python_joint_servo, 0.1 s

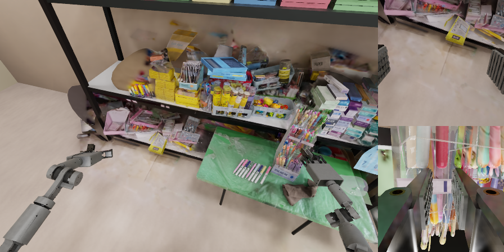R joints -96 99 127 -58 135 37 48, 612 -580 218, 98 -3 -21, 3 100 -2, 18. L joints 74 103 -95 -80 8 43 -19, 613 444 230, 75 0 -66, 1 -100 2, 81. Torso joints 103. Base. Camera 60 0 957, 71 1 -71, 0 -100 -1
right.servo_j([-1.678, 1.732, 2.220, -1.005, 2.348, 0.640, 0.831])
right.gripper.move(0.018)
left.servo_j([1.294, 1.801, -1.659, -1.389, 0.148, 0.752, -0.327])
left.gripper.move(0.081)
torso.move(0.103)
base.move(0.000, 0.000, 0.000)

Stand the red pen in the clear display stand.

right.servo_j([-1.677, 1.731, 2.218, -1.002, 2.353, 0.641, 0.825])
right.gripper.move(0.023)
